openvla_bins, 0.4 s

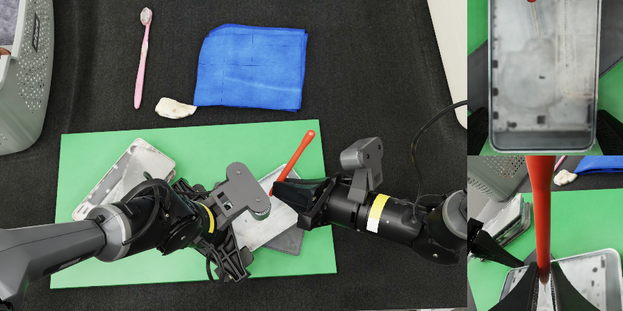R 73 45 841, -85 -24 47, 52 -28 80, 9. L -10 114 855, 30 20 93, 55 76 -34, 84. Camera 854, -3 -39 -92

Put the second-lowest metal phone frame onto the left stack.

138 123 129 128 128 128 0 128 128 128 128 128 128 165
